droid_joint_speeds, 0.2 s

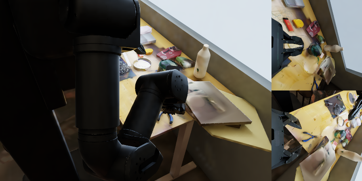R joints 17 -35 23 -138 9 67 36, 278 -130 91, 28 41 -87, 81 -58 -1, 76. L joints 23 49 2 -109 28 26 -24, 404 308 99, 60 -44 -68, -59 -81 0, 6. Camera -119 -624 783, 33 66 -68, 89 -45 0

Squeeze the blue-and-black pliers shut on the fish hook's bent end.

[0.00, 0.00, 0.00, 0.00, 0.00, 0.00, 0.00, 0.19, -0.31, -0.02, -0.26, 0.49, -0.13, -0.11, -0.17, 1.00]
